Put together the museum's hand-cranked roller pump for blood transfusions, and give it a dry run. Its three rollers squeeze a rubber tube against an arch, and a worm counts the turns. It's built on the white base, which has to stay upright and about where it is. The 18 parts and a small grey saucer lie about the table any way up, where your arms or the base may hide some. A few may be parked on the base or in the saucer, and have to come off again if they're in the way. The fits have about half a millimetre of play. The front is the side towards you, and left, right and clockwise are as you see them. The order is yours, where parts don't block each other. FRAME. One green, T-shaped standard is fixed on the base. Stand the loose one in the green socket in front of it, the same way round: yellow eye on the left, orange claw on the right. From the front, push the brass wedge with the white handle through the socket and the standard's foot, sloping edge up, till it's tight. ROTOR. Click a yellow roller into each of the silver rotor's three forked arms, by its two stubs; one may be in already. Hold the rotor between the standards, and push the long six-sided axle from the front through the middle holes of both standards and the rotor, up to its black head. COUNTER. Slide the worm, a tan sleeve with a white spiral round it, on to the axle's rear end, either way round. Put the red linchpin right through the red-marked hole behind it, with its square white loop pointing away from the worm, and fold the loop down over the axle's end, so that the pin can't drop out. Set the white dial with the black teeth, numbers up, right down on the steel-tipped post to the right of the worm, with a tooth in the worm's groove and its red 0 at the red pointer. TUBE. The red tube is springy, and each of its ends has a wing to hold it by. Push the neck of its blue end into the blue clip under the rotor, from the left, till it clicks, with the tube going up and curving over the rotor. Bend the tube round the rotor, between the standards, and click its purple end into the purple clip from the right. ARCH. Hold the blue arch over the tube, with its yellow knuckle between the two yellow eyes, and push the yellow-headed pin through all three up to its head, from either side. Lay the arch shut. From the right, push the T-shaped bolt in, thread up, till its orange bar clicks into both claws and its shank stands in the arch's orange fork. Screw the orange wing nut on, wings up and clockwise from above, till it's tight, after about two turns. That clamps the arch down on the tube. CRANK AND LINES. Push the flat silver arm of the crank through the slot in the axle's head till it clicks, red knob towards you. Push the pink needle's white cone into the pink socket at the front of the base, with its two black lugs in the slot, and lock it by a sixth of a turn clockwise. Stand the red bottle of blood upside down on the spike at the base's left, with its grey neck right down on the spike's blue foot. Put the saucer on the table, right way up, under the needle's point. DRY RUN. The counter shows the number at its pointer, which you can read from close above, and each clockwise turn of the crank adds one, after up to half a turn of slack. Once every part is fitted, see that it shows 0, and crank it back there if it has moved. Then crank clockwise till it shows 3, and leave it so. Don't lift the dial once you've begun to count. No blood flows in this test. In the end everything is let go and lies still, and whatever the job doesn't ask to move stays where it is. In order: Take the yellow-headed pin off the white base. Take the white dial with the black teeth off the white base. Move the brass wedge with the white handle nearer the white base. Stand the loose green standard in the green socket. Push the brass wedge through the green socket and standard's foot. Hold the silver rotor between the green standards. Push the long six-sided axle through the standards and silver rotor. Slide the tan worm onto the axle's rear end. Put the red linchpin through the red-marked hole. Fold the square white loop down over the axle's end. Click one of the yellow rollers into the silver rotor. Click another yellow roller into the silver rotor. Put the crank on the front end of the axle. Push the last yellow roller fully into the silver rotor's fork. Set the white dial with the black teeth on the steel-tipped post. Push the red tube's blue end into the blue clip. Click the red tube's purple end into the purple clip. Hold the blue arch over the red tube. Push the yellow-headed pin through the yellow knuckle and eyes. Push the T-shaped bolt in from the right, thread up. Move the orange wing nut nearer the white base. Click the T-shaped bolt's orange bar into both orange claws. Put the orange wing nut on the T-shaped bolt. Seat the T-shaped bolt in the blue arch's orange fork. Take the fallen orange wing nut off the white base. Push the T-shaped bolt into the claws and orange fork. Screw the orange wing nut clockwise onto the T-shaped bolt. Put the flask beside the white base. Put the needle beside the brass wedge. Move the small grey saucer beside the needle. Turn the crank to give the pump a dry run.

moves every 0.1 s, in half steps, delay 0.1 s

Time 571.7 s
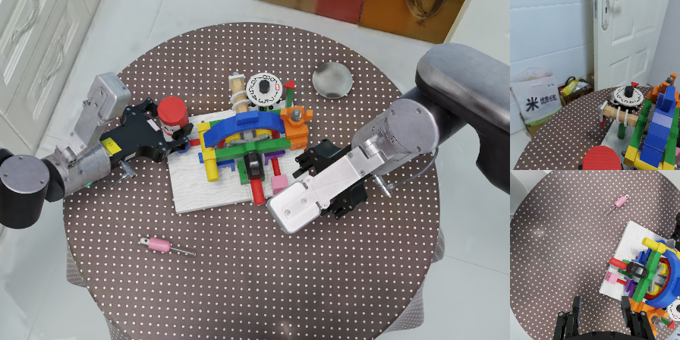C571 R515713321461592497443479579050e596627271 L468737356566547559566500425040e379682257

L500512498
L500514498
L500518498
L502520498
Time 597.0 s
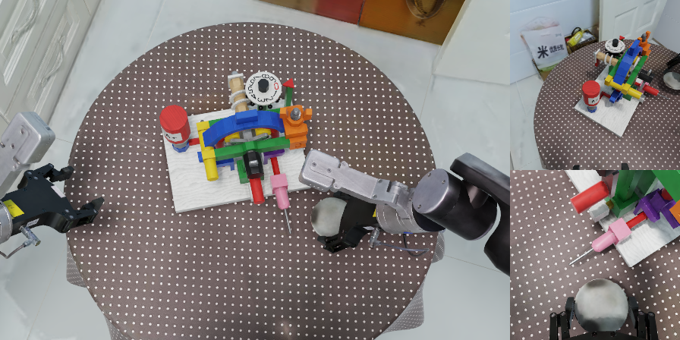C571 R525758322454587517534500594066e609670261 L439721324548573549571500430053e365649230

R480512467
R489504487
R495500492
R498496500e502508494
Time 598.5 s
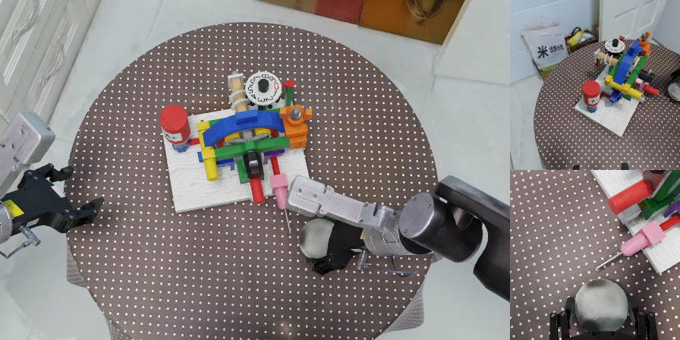C571 R521760316453587516532500595066e609672259 L439721324548573549571500430053e365649230

R462506507
R476502506
R480500505
R482500507
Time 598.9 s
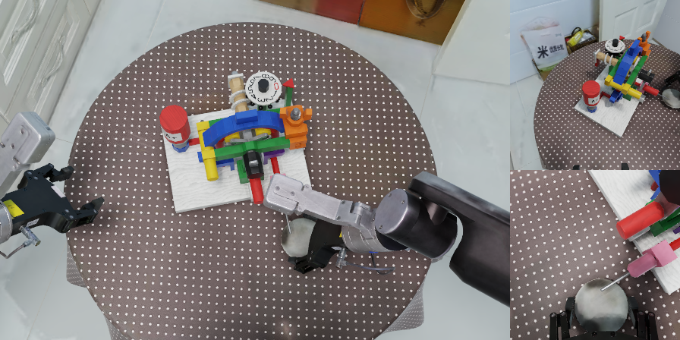C571 R514762317453587514532501595066e605675264 L439721324548573549571500430053e365649230

R480500505
R482502505
R486502503
R488504503
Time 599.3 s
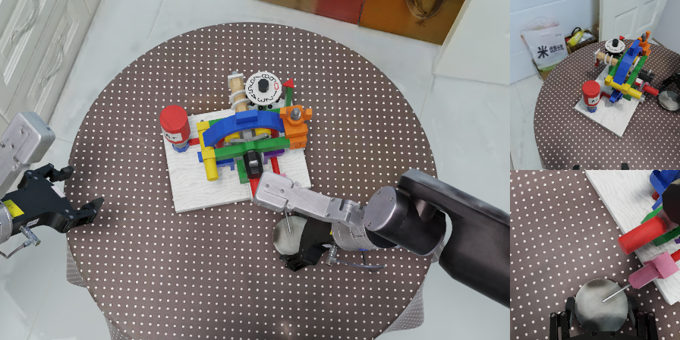C571 R511762318453587514532501595066e603676266 L439721324548573549571500430053e365649230

R490508505
R492506503
R496502502
hold
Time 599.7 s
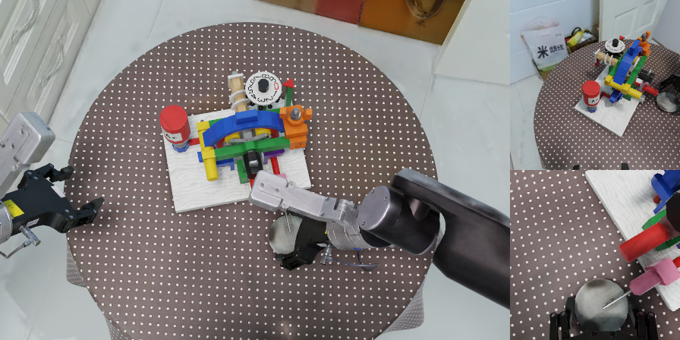C571 R510763318453587515532501595066e602677267 L439721324548573549571500430053e365649230

hold
R498502500500500500514
hold
hold
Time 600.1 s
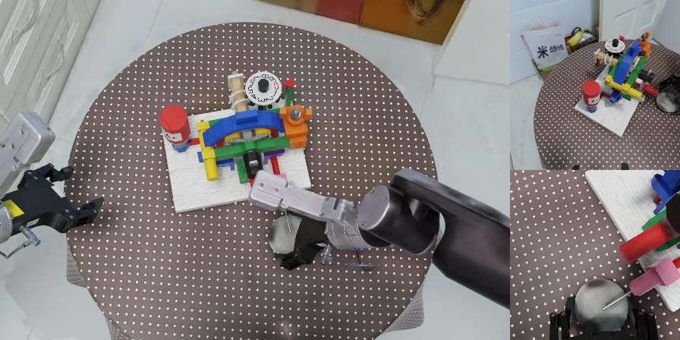C571 R510763318453587515532501595067e602677267 L439721324548573549571500430053e365649230

hold
hold
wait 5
R510478497 L518508501497492490483
R520456495 L536514500495484480483
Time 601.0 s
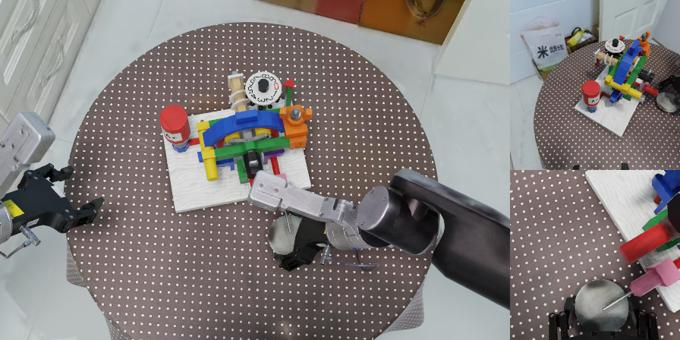C571 R510763318453587514532501595069e602677266 L440721324548573549572499431051e365649231

R526442496 L556524494492478470488
R526442498 L566528494490472467500
R509458521502500504460 L569532489488472465500
R493476545504500506460 L571532489490472465500
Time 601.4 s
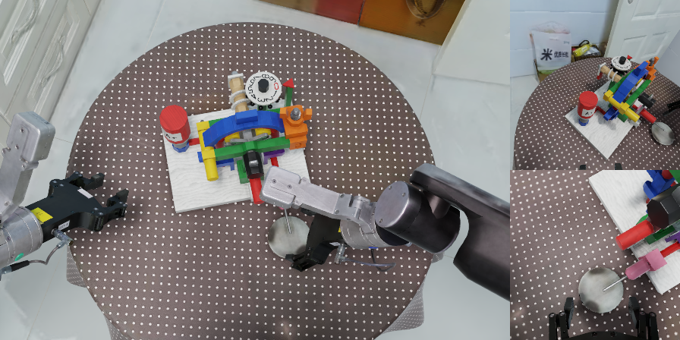C571 R514753317453587514532502595063e606672264 L450725325553564555582480446037e365654234

R498490564507502510460 L570532491488472465500
R511496573507500514461 L571532489488472463500
R525502578507502514473 L572530491489472463500
R523502579507502514489 L571534489488472465500
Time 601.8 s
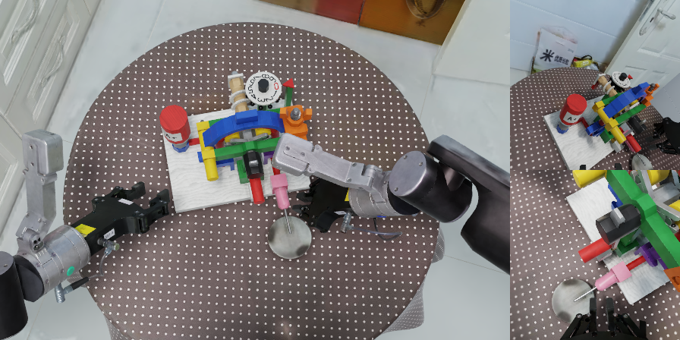C571 R514751330446582518532501595006e604672266 L463730325555554564583455466037e367665240

R513510573505500512500 L570534491488472465500
R503518572503500508500e466530524 L570532491488472463500
R487526553e462532525 L569534489488472463500
R476532534500502504500 L570534491488470465500e556602496
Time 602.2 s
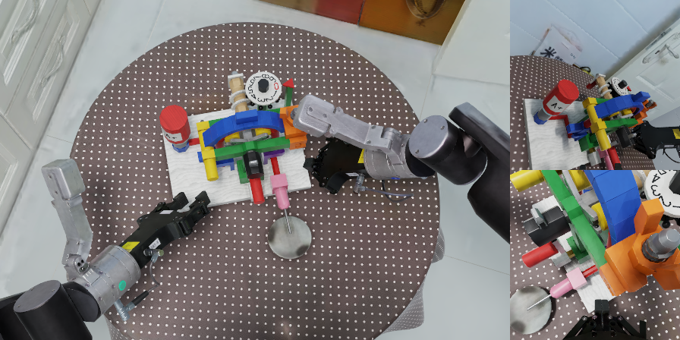C571 R517754345440578521532499595000e599675270 L477735324554544572573433487037e374682244

R471534516 L570534491488470465500e565604488
R475534510 L570530493489470463500
R482520503 L554526494492478470500
R494508500 L542518493493486478500
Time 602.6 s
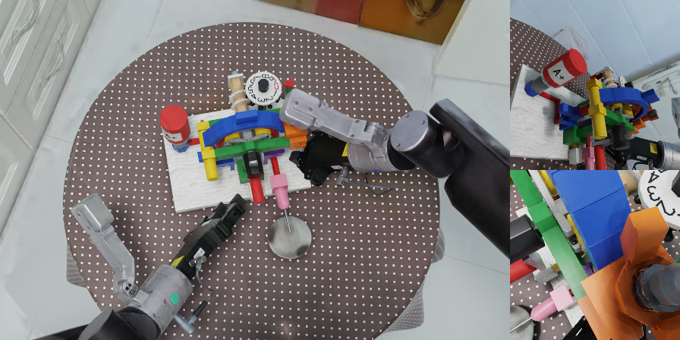C571 R512760348439577521533500594000e594680273 L489740324547536580555417505037e386700243

L520512495495492490500
L510504497
hold
hold
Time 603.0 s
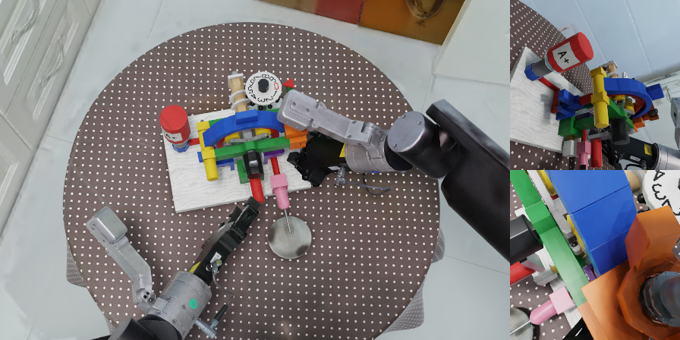C571 R511760348439577521533500594000e593680273 L493742323546535582549413510037e391705242

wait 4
R500506500
R500512500
R500514498
R500514496
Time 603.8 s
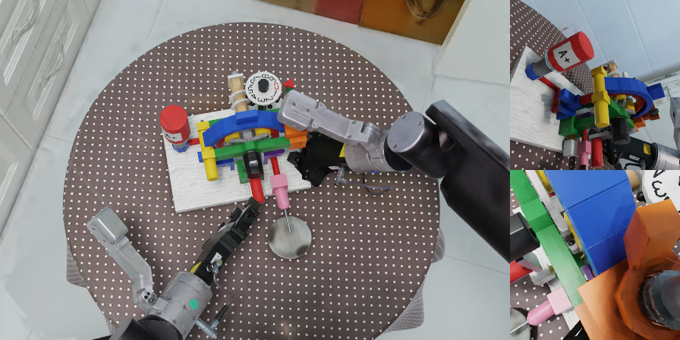C571 R511761349439577521533500595000e592681274 L493742323546535582549413510037e391705242

R500516498
R502514500
R504512496
R506512494
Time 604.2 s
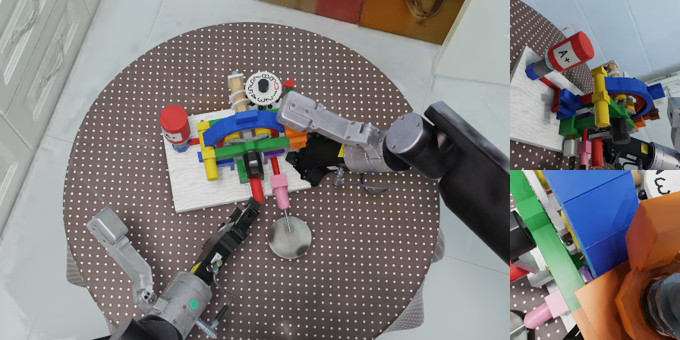C571 R511762349439576522532499595000e592681274 L493742323546535582549413510037e391705242

R506512494
R506512494
R506512494
R506512494
R506512494
R506512494
R506514494 L507508512
R506514494 L512514523
R506516494 L516512529
R506516494 L514506527
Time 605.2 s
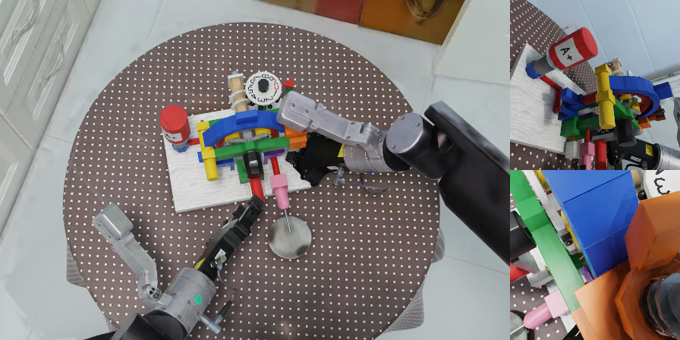C571 R511762349438576522532499595000e592681274 L495745326546536581549414511037e393706243

R506516494 L512504523
R505516492 L509502519
R505516492 L507502518
R505516492 L507502516
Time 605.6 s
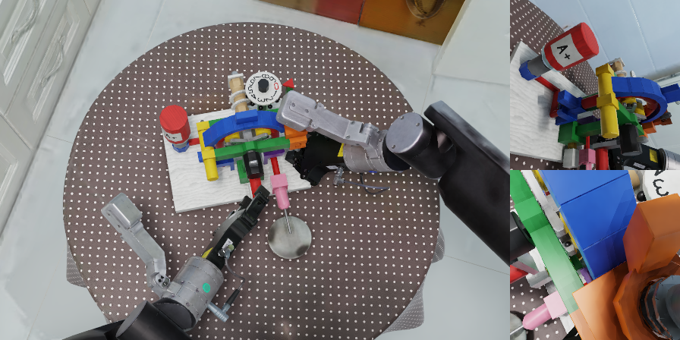C571 R510762350438576522532499595000e592681274 L497747329546536581549414511037e396708245

R505518492 L507502516
R505518492 L507502516
R505518492 L505498512
R507518491 L500496506500500500464
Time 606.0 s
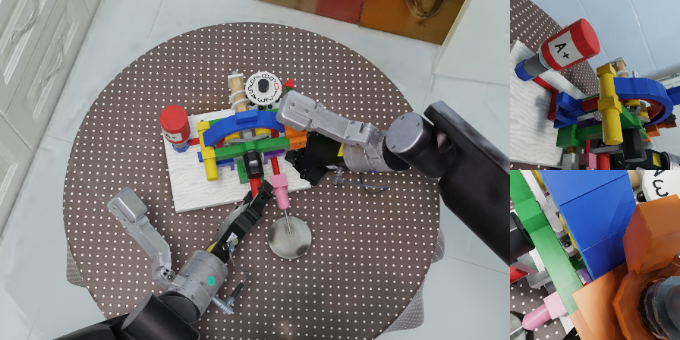C571 R510762350438576522532499595000e592681274 L498748332546536581549414510037e397709247

R507520491 L500496504500502500464
R507520489 L500496502500502500476
R507520489 L498498502500500500484
R507520489 L498498502500500500484
